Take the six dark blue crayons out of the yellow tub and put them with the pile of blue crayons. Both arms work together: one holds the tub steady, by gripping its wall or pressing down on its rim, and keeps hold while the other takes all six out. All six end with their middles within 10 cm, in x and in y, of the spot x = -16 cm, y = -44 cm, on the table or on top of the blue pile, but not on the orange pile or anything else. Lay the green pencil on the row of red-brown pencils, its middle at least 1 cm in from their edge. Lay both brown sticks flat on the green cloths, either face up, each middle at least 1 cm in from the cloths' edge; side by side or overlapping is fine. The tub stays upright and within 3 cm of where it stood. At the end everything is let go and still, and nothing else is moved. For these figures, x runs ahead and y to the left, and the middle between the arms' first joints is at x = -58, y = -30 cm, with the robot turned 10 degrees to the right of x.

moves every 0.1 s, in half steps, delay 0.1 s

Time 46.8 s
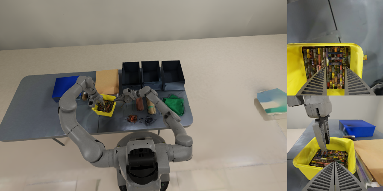C556 R432800440411545502502499600000e544756361 L401808430501600509402499520043e401678357

L500514502
L500512502e513498507
L498512502e513496509
L507500513
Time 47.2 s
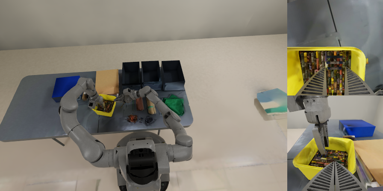C556 R432800440411545502502499600000e544756361 L401812429501600508402499520043e402679358

L505500508
L504500504
hold
hold
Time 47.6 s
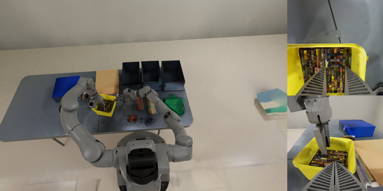C556 R432800440411545502502499600000e544756361 L401812430501600509402499520043e403679358

hold
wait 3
L500510498
L500516498
L500518496
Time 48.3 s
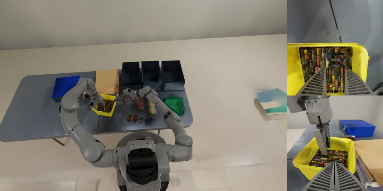C556 R432800440411545502502499600000e544756361 L402813430501600509402500520043e403679358

L498516498
L498514498
L498512500
L498510500
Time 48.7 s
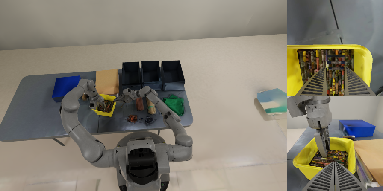C556 R432800440411545502502499600000e544756361 L402816430502600509402500520043e403681359

L498510500
L496510500
L496506500
L496502500
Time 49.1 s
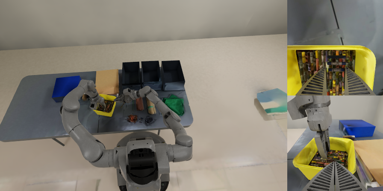C556 R432800440411545502502499600000e544756361 L402817430502600509402500519043e403682359

L496500502e508498505
L496500502e508498505
L500496504
L498498502
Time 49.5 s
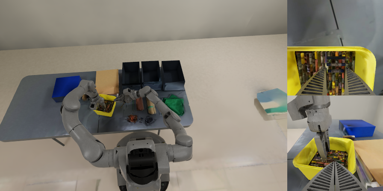C556 R432800440411545502502499600000e544756361 L402818430501600509402500520043e404682360

hold
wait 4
L500500500500498500487
L500498500500498500487
L500498500498498500493
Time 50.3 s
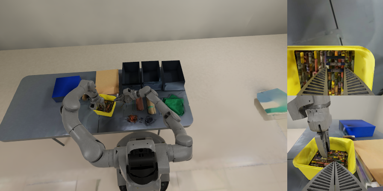C556 R432800440411545502502499600000e544756361 L401818430501600509402499519037e404682360

L500496500498500500494
L502486498500500500494
L498476498500500500504
L500446500
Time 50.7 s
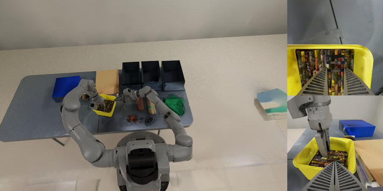C556 R432800440411545502502499600000e544756361 L401816430501600509402499519037e404680359

L502424500
L502410504
L504406504
L502442504
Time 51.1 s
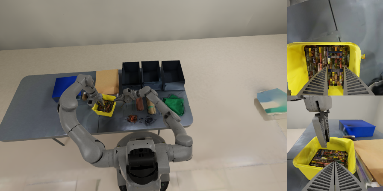C556 R432800440411545502502499600000e544756361 L401802430501600509402500519037e404674357

L502478504
L502496500e510494503
hold
L505494506
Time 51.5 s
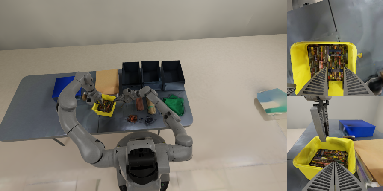C556 R432800440411545502502499600000e544756361 L401797430501600508402499519037e405671356

L504496504
hold
hold
hold
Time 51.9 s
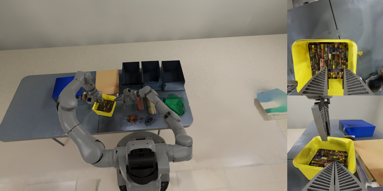C556 R432800440411545502502499600000e544756361 L402796431501600509402500519037e405670356

hold
hold
L527500484504500498500
L553498470508502499500
L557496471510502497500
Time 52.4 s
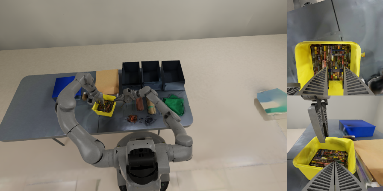C556 R432800440411545502502499600000e544756361 L405797428502599510402500519037e403669353

L558494475510502497500
L560494473512502497500
L560494473512502497500
L562494473510502497500
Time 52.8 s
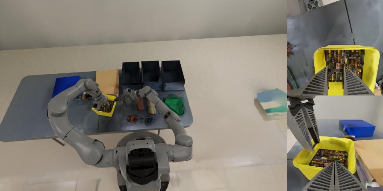C556 R432800440411545502502499600000e544756361 L417797421503599517402500521037e395666345

L564496473510502497500
L560498473510502497500
L562500475510500497500
L568502480510500499500
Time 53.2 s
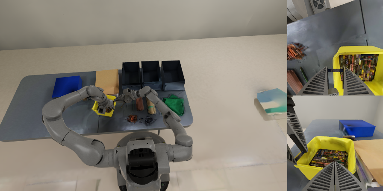C556 R432800440411545502502499600000e544756361 L430797415505597523402500522037e391665340

L566504480508502499500
L566508481508502499500e496514506
L570512484508502497500e499518514
L568520480504502496500
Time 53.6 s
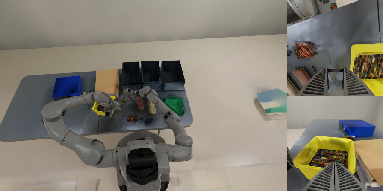C556 R432800440411545502502499600000e544756361 L443798412506595530403499523037e391666340

L567518486504502498500
L569520490506502499500
L567522490
L567526492504502500500
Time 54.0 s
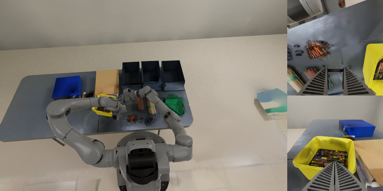C556 R432800440411545502502499600000e544756361 L457801410508594533403500524037e394668346

L569530496504504500500e532530545
L567530494e530534543
L563534495502502500500
L564532499
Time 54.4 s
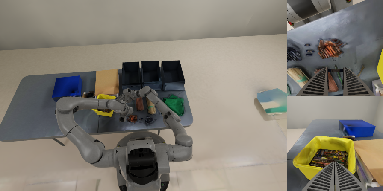C556 R432800440411545502502499600000e544756361 L470805410509593536403500525037e401673354

L564530499502502498500
L564530501
L566530504504502500500
L564530501
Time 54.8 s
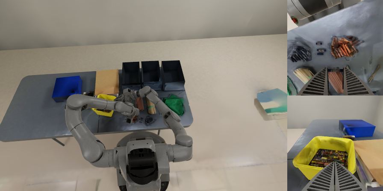C556 R432800440411545502502499600000e544756361 L483811411510592538403500526037e411678362

L556542505502502498500e544546530
L547554512e540556527
L533548511
L518536504
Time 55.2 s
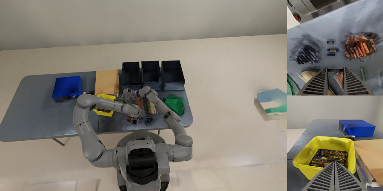C556 R432800440411545502502499600000e544756361 L493819412511592538404500527037e419686368

L508532503
L502528502
L502522502
L502518502
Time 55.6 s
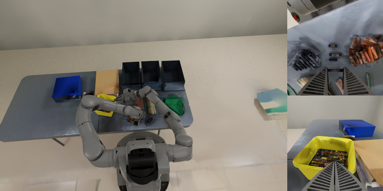C556 R432800440411545502502499600000e544756361 L495825413511592538404500527037e422691370

L502514502
L502506502502500500514
L502502502502500500512
L502500502502500500507
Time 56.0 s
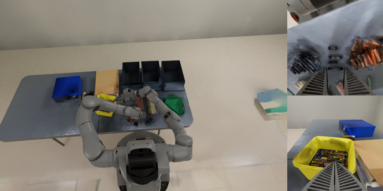C556 R432800440411545502502499600000e544756361 L495828413511592538404500527044e423692370

hold
hold
hold
L496470496
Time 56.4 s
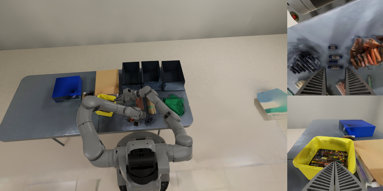C556 R432800440411545502502499600000e544756361 L495828413511591539404500527047e423692370

L491438491
L465422491
L439424489498498500500
L427442490
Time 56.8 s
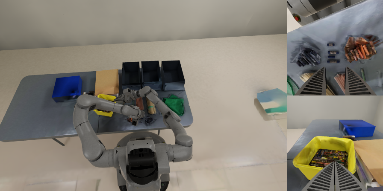C556 R432800440411545502502499600000e544756361 L491817410511592539404500527047e417685367

L428458494498498502500e427476458
L436468495496498502500e435486460
L434472496
L432470494498498500500
